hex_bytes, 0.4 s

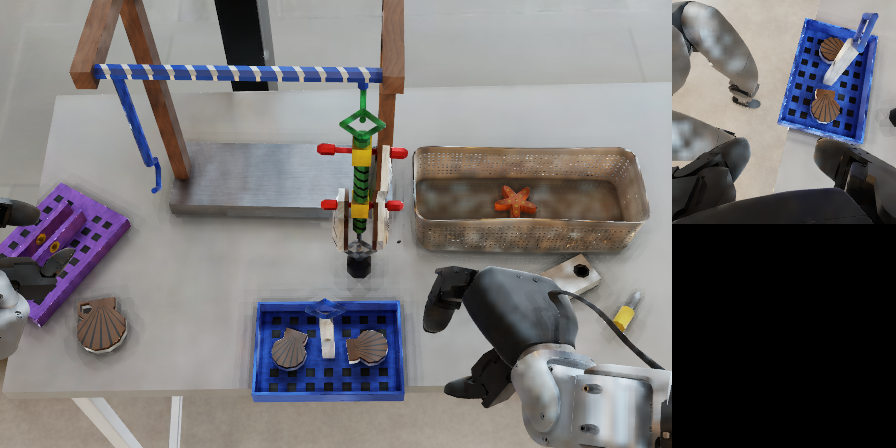R 82 619 270, -56 83 -10, -25 -5 97, 46, tips -23 70 126, -21 125 117, -53 60 57. L -296 609 392, 45 68 58, -70 -14 70, 45, tips 4 55 129, 5 110 133, 42 40 58. Camera 702, -2 83 55, 100 2 0

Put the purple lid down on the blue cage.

8008008008008008007208008008008008008008008008008CE8CD82A7B48A867B8D0800800800800800800800800800
